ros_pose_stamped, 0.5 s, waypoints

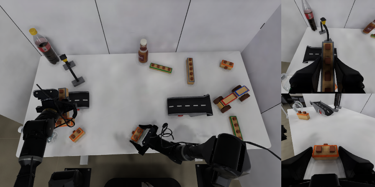R 184 27 19, 46 74 -48, 85 -53 1, 79. L 299 330 184, 73 7 -68, 8 -100 -1, 31. Camera 2 13 852, 43 -1 -90, -2 -100 0
right_pose: {position: {x: 0.1839, y: 0.0267, z: 0.0188}, orientation: {x: -0.751, y: -0.420, z: -0.447, w: 0.245}}
right_gripper: {position: 0.0786}
left_pose: {position: {x: 0.2989, y: 0.3301, z: 0.1839}, orientation: {x: -0.915, y: -0.035, z: -0.402, w: 0.020}}
left_gripper: {position: 0.0313}

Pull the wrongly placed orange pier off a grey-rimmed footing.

right_pose: {position: {x: 0.1794, y: -0.0038, z: 0.0754}, orientation: {x: -0.762, y: -0.407, z: -0.445, w: 0.236}}
right_gripper: {position: 0.0791}
left_pose: {position: {x: 0.3165, y: 0.3020, z: 0.2109}, orientation: {x: -0.922, y: 0.072, z: -0.381, w: 0.016}}
left_gripper: {position: 0.0199}
